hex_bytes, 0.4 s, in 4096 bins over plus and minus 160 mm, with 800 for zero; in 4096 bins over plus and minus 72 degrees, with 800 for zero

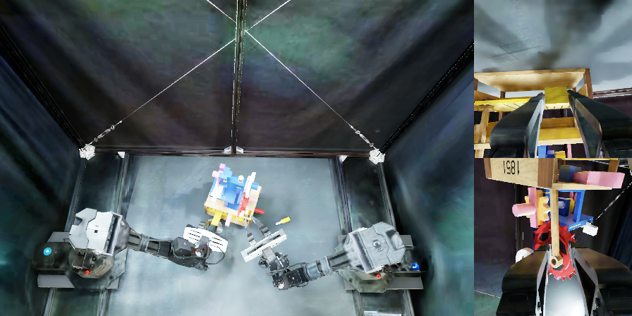R 75 1072 317, -46 13 88, -87 12 -47, 18. L -42 1182 338, 22 71 67, -95 0 31, 24. Camera 1231, 3 89 45, 100 -3 0

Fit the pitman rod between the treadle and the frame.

7FE823781800800800ADB800800800800800800C9D
